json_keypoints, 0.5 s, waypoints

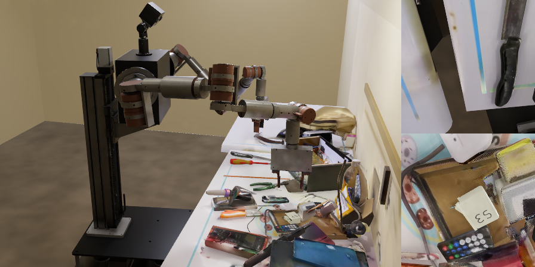R 700 -423 141, 2 -1 -100, 100 -9 3, 72. L 594 194 142, -1 -1 -100, -29 -96 1, 72. Base. Camera 533 -1905 869, -10 93 -34, 99 11 0
{"right": {"points": [697.1, -421.3, 261.4, 654.2, -418.4, 140.3, 745.8, -426.9, 142.6]}, "left": {"points": [595.2, 194.9, 262.4, 581.0, 150.1, 142.8, 607.3, 238.1, 141.9]}, "base": [0.0, 0.0, 0.000]}

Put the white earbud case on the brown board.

{"right": {"points": [706.0, -368.4, 179.1, 663.8, -387.6, 59.3, 747.7, -350.0, 58.9]}, "left": {"points": [595.2, 194.8, 262.5, 580.9, 149.8, 142.9, 607.3, 237.9, 142.0]}}
